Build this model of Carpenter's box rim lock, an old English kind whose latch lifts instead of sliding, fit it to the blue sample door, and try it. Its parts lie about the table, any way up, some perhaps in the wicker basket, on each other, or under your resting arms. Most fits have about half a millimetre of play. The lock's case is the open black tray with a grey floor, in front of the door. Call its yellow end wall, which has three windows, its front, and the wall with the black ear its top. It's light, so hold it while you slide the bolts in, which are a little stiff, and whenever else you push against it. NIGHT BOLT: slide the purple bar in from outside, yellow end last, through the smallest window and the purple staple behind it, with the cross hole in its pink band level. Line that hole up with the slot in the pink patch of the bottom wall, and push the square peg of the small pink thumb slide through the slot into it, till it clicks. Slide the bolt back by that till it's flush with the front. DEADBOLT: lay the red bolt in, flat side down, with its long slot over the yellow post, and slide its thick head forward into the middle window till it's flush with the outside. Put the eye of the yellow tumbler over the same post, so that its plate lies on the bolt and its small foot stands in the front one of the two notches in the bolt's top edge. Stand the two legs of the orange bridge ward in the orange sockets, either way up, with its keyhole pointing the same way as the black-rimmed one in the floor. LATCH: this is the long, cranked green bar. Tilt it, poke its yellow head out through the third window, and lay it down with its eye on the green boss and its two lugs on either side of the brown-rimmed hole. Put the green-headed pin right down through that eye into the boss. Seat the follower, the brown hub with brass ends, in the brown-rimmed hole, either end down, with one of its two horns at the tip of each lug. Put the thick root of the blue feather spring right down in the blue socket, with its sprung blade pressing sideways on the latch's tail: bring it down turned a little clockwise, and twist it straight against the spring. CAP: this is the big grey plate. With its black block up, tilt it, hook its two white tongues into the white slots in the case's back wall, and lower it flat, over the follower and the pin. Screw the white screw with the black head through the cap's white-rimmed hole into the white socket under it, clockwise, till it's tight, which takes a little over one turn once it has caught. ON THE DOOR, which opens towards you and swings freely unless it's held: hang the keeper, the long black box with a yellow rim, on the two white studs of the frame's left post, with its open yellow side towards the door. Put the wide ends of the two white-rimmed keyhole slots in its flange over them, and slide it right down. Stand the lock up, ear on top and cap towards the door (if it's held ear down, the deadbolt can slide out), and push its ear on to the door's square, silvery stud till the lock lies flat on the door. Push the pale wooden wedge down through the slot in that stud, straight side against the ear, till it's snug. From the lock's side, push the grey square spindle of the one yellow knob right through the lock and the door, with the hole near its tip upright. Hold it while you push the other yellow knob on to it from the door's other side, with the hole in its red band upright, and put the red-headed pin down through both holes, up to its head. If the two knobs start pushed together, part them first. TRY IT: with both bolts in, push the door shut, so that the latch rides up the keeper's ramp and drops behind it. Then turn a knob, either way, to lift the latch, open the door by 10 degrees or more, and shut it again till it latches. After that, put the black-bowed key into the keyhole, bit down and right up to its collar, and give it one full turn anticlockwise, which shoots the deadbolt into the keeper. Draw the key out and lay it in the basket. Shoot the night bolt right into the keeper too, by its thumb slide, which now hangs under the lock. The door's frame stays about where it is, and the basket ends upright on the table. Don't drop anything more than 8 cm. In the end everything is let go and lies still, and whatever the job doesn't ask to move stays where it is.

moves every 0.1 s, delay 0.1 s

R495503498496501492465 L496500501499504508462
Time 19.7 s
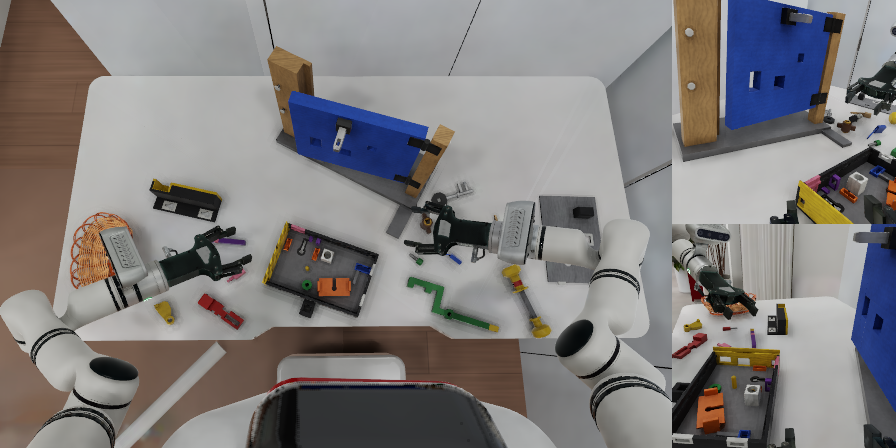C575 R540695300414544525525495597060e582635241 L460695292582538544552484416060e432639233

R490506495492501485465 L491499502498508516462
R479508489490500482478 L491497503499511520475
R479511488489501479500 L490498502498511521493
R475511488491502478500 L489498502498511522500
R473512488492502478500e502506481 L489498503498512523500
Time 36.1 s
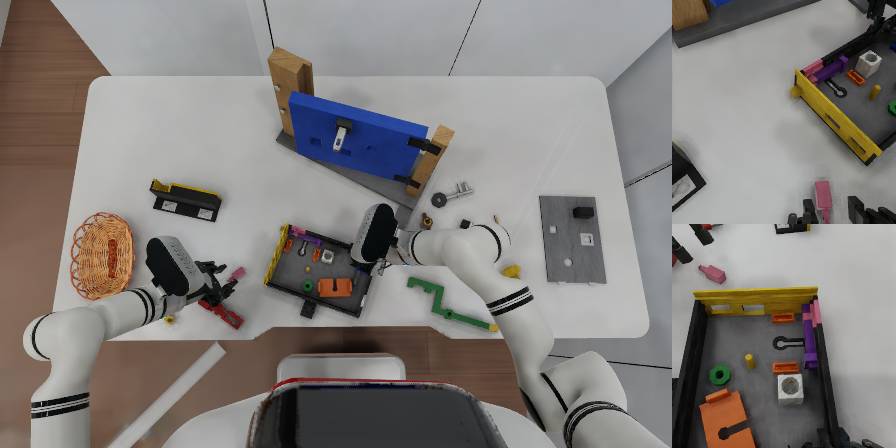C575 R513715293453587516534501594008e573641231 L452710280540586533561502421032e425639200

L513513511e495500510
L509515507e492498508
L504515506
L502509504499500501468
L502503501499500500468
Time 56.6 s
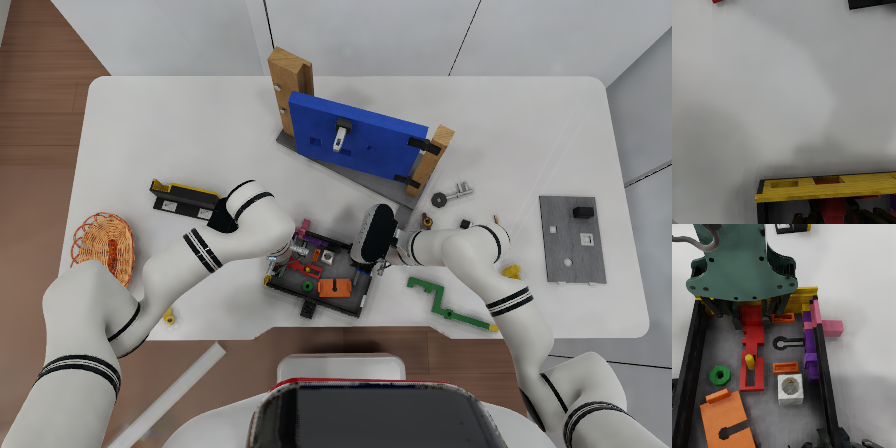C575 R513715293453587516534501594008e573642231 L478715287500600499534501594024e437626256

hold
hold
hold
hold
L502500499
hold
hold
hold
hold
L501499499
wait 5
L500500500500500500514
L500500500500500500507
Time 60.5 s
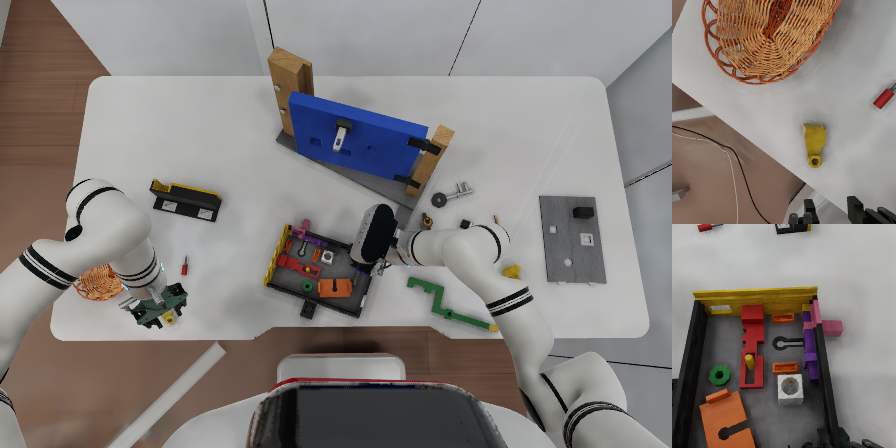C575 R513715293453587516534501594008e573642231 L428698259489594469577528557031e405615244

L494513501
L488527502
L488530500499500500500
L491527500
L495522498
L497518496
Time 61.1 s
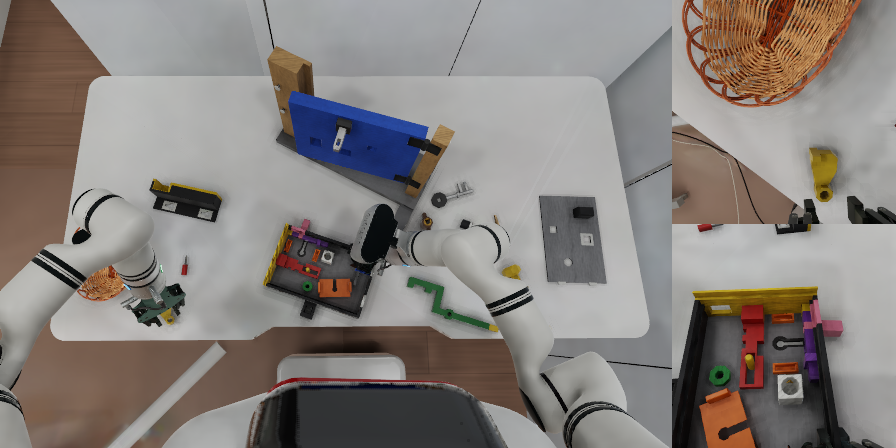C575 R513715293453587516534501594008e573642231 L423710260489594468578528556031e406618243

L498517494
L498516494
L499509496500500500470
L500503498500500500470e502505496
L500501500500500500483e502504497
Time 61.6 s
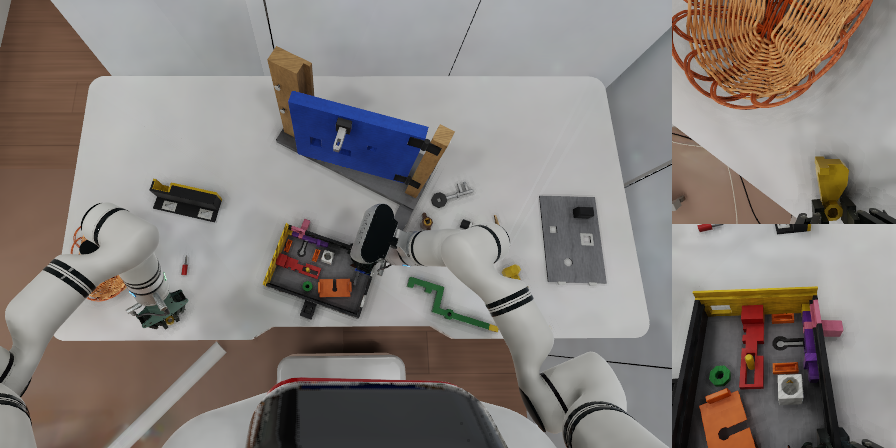C575 R513715293453587516534501594008e573642231 L422716258489594468578528556017e407621241

L501501499500500499485
L501500499500500499486
L501500499500499500486
hold
hold
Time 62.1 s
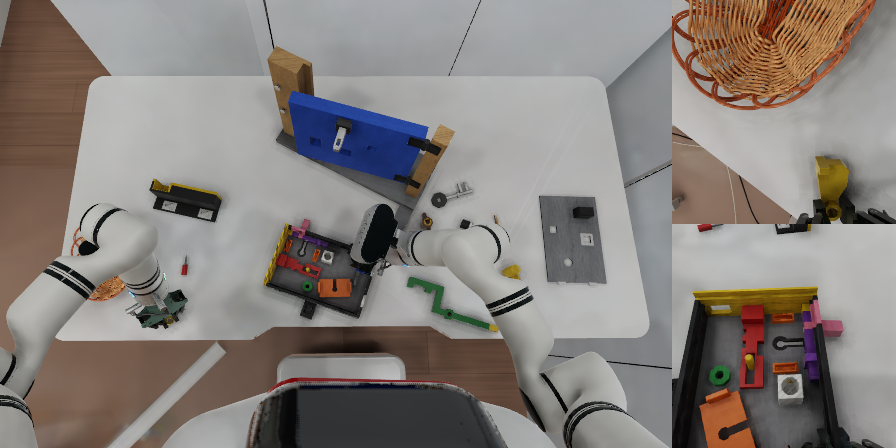C575 R513715293453587516534501594008e573642231 L422716258489594469578528557015e407621240

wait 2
L501488500
L502477501
L506479505501497499490
L513486508502495499490
L531491514503491498490
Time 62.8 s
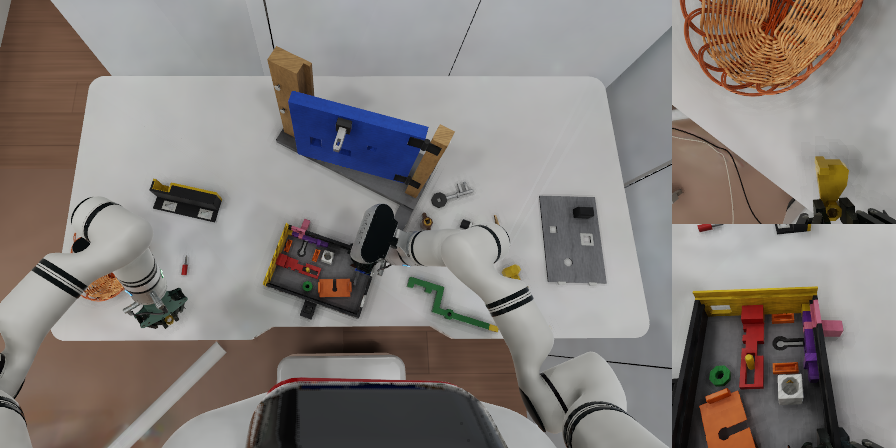C575 R513715293453587516534501594008e573642231 L425710258491595469576526559015e407620240

L546493520504487496490
L558493524505485494490
L562492525506483494490e528518509
L565492526506483494490e532520507
L565493524505483494490
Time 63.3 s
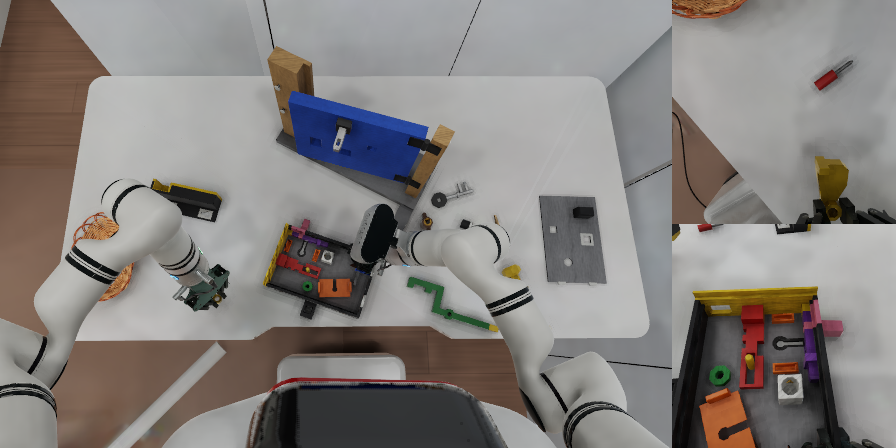C575 R513715293453587516534501594008e573642231 L451706269507597477557515581015e416625245

L565493525506483494490
L564492526506483494490
L557493523505486494490
L550494521505488495490
L533500514503491498490
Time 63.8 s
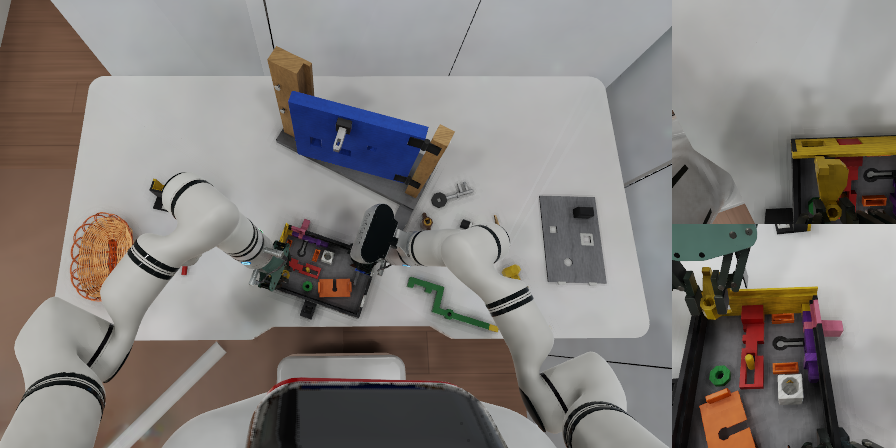C575 R513715293453587516534501594008e573642231 L483702279523597490530503595015e430631248

L521504509502495498490
L508514504
L502522502
L499515500
L500504501e497498502
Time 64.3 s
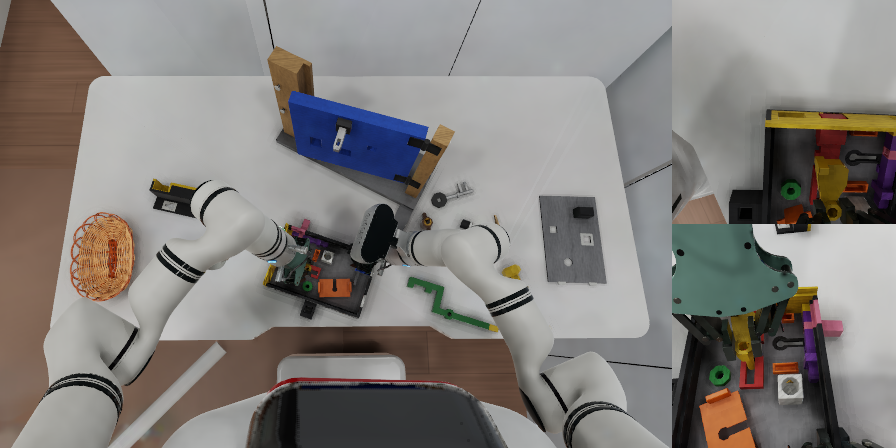C575 R513715293453587516534501594008e573642231 L490708282526596494524500597015e436633247

Le496497503
L497499502
L498500501
hold
hold
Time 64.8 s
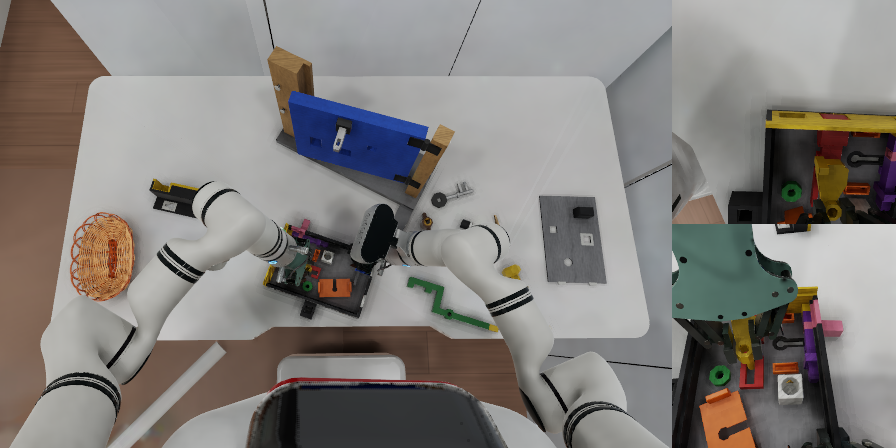C575 R513715293453587516534501594008e573642231 L491708282526596494523500597015e435632248

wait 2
L499500501
L499503501
L500505500e494496503
L500504499e492495504
L499502501
L500504501
L500504500
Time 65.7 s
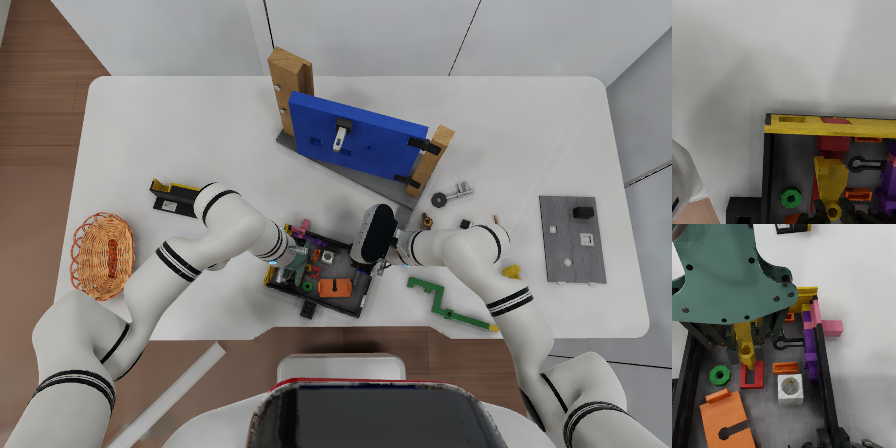C575 R513715293453587516534501594008e573642231 L490710283526596494523500597015e434631249

hold
hold
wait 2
L500502500
L500504500
L500504500
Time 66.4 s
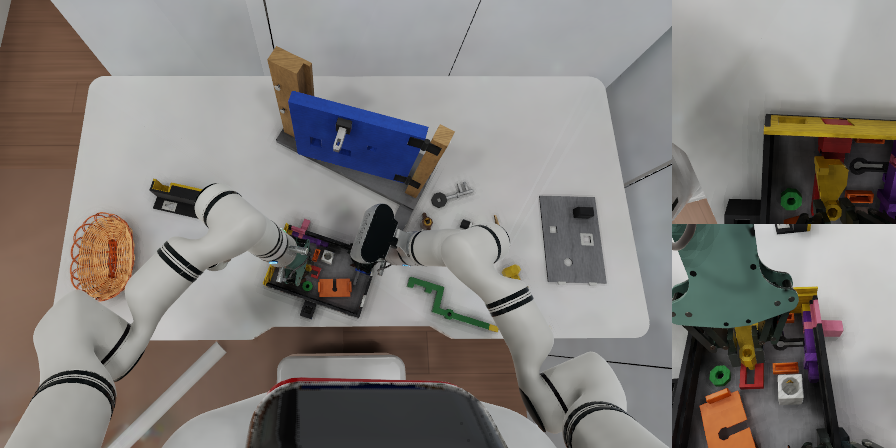C575 R513715293453587516534500594008e573642231 L490711283526596494523500597015e434631249

L500505499
L500505499e495497502
L500504500e494495504
hold
hold
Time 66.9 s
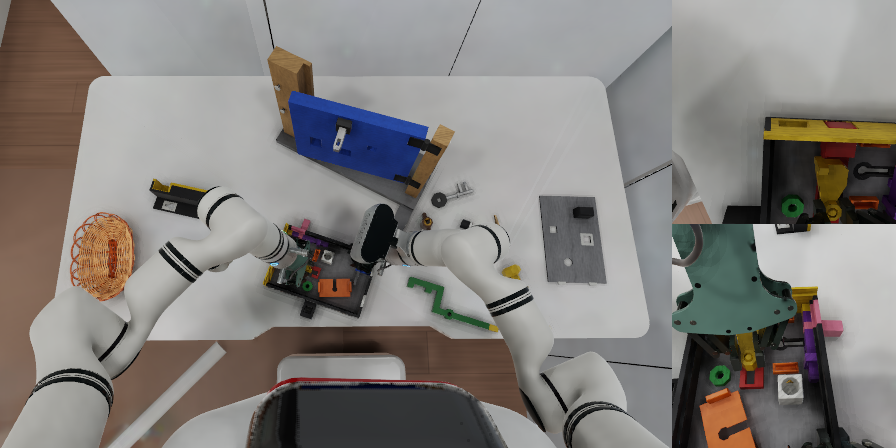C575 R513715293453587516534501594008e573642231 L490714283526596494523500597015e433631250

hold
hold
R500500500500500500518 L500500500500500500520
R500500500500500500518 L500500500500500500520
R500500500500500500514 L500500500500500499515
hold
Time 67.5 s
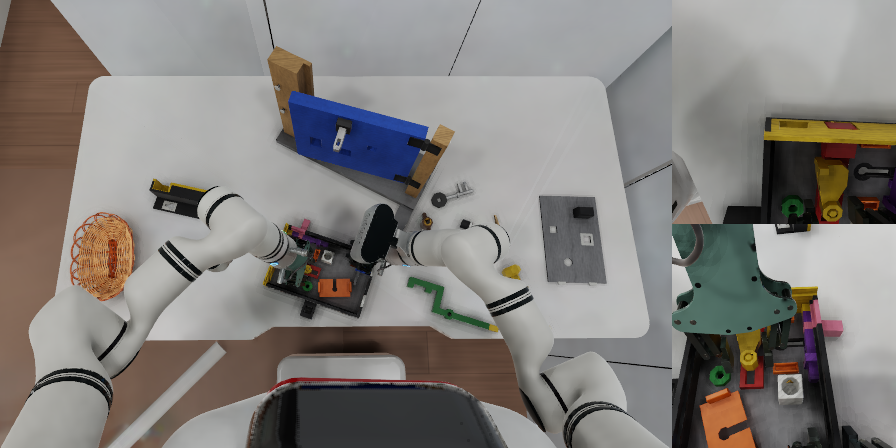C575 R513715293453587516534501594024e574642231 L490714283526596494523500597033e433630250

hold
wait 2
R507489498 L498487500500501500500
R513477496 L496475500501503500500
R519480494503501506500 L500478499502510502489
R520487493505502511500e538497473 L505487495503515503489
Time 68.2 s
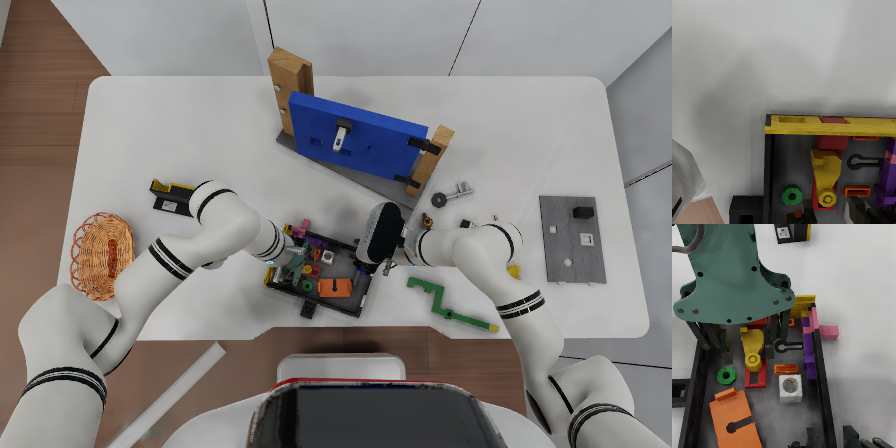C575 R515709292450585518533500594024e577641228 L490708282525596493527499596032e431629251

R525496489505506517500e542494460 L514489492504522503493
R528497490508505521500 L517491490504526504500
R531501488506507523500 L520491489505528504500
R527499489506508525500 L520491488505528504500
R521499490504507521500 L520490489505528503500
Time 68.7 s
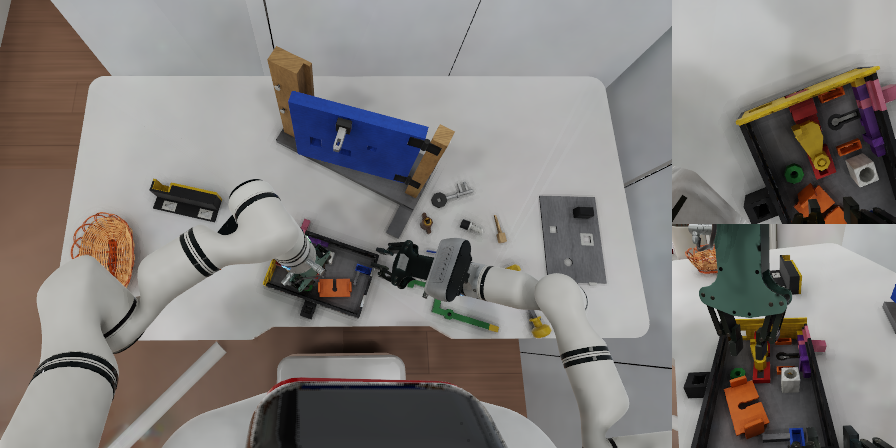C575 R526706286426559532537496593024e589640211 L496703277516598492565496576023e438625258

R514498491503505518500 L520490489505528503500
R504496496502502511500 L519491489505528504500
R498497500499501504500 L520491488505529504500
R497497501 L520491488505528504500
Re506498501 L519491488505528504500
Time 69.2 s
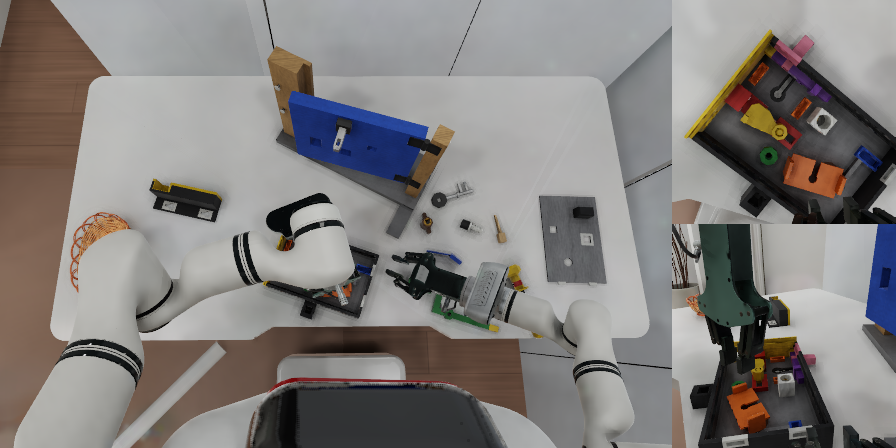C575 R531706283418542539543500590024e589640209 L505698271506600496594496533023e449620263

Re507497501 L516492490504524504500e523482511
R504500502 L514494492503520503500e520482510
L508496498502511501500
L502499499
hold
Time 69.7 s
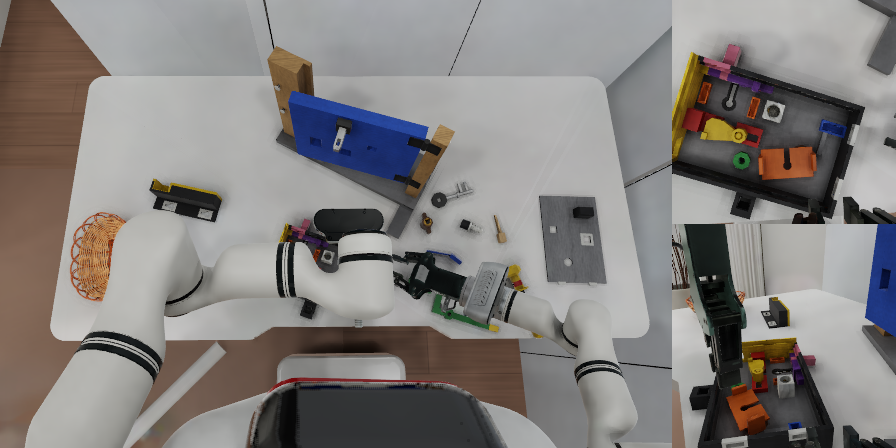C575 R531705283418542539543500590024e590639209 L512696267501600500600499501023e458614267

hold
hold
hold
hold
L499513507
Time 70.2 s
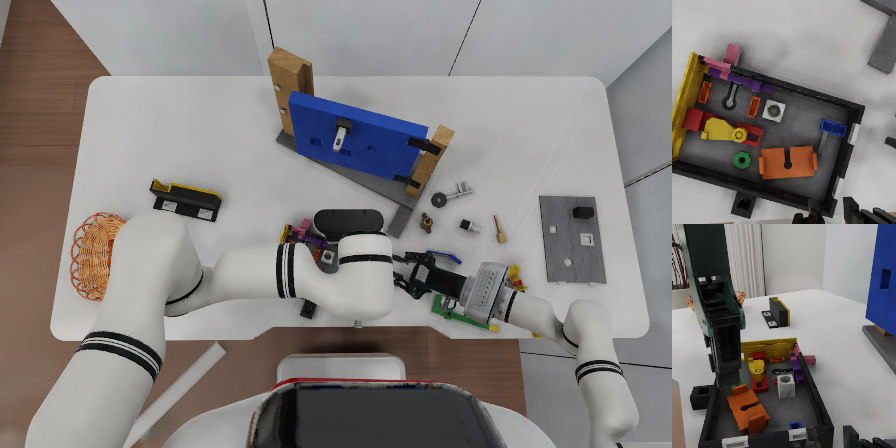C575 R531705283418542539543500590024e590639209 L512696267501600500600499501023e459614266

L499525514
L499528515
L501526511
L501522506e508499499
L501519502e508497500
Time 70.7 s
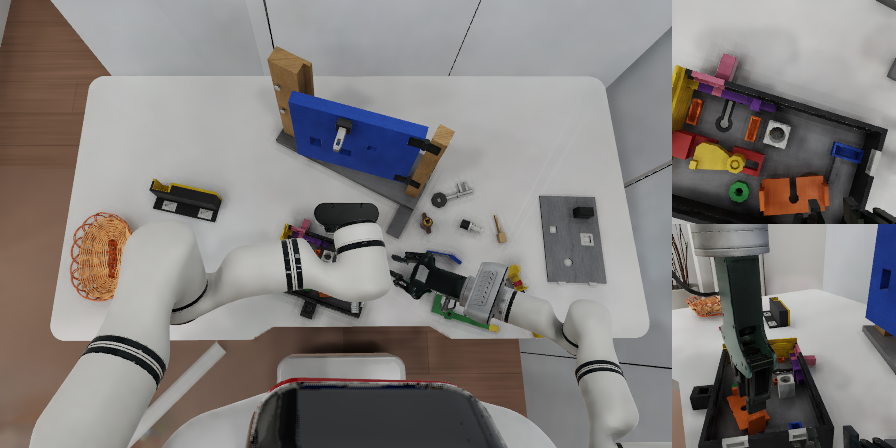C575 R531705283418542539543500590024e590639209 L511707273500600500600500500023e459616265

L502516502
L502516501
L502509499500500501477
L501503499500500501477
L501500500500500500489
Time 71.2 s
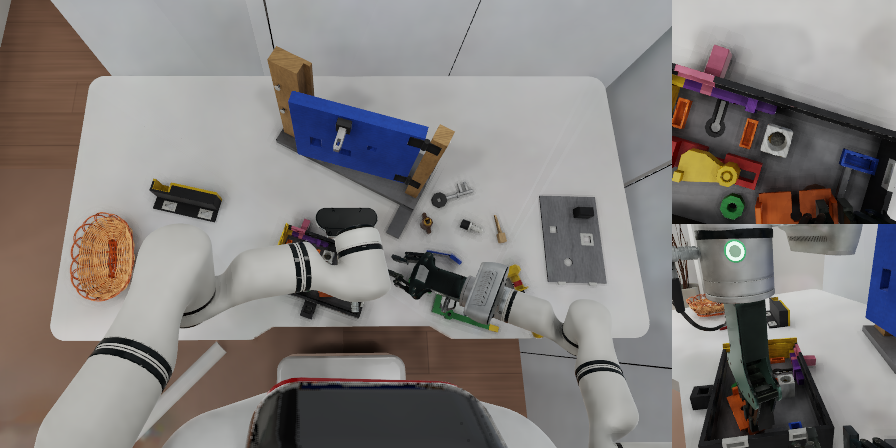C575 R531705283418542539543500590024e590639209 L511714274500600500600500501008e461617264

hold
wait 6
L499487501
L499474501
L496477505500503500497
L491485508500506500497
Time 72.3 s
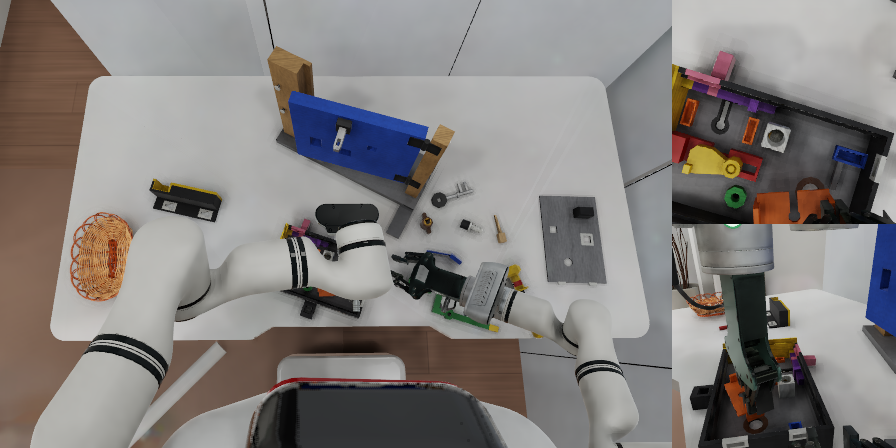C575 R531705283418542539543500590024e590639209 L511708274500600500600500500004e460614266

L480492517501510500497
L472496525500514500497e478486510
L466499530500515501497e476486509
L466498532501516500497
L475502521500511500497
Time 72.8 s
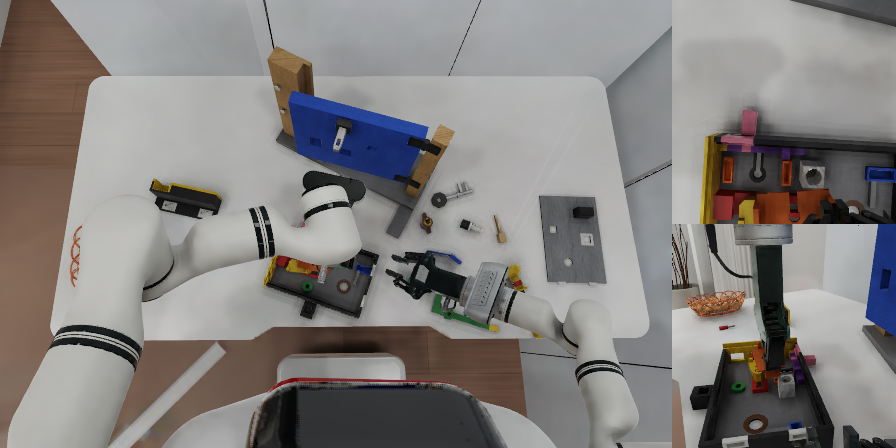C575 R531705283418542539543500590024e590639209 L500705285501600500597499474004e452609270

L483507513500505501497
L494516504
L498522500
L501515497
L501505498
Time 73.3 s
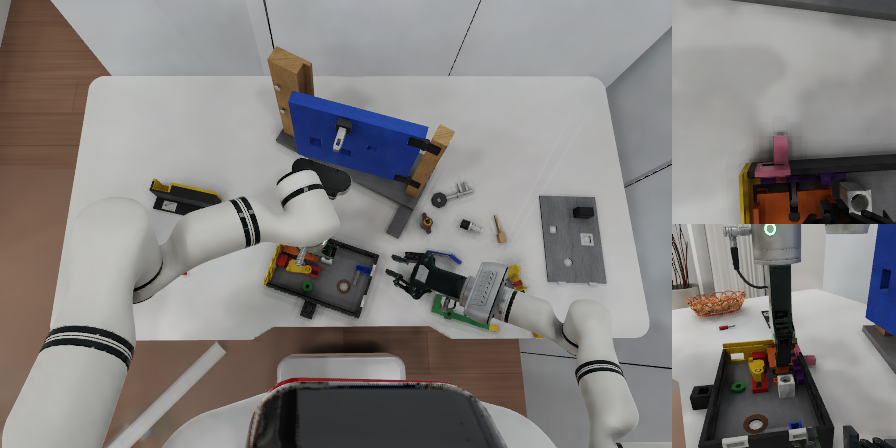C575 R531705283418542539543500590024e590639209 L494711291500600500594500467004e449610270

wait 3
L500501499
L500502500501501501497
L500504500
L501505500
L500505500
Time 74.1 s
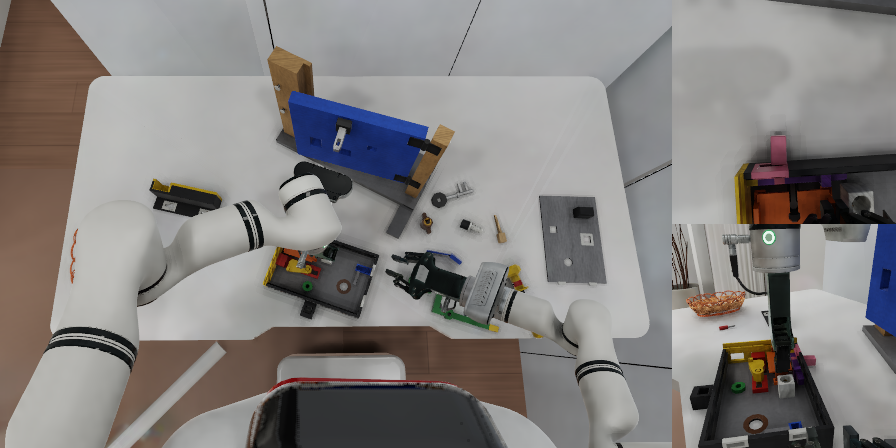C575 R531705283418542539543500590024e590639209 L494713291499600501594501466004e450611269

L500505499
L500505500
L500505500
L500503500
L500502500
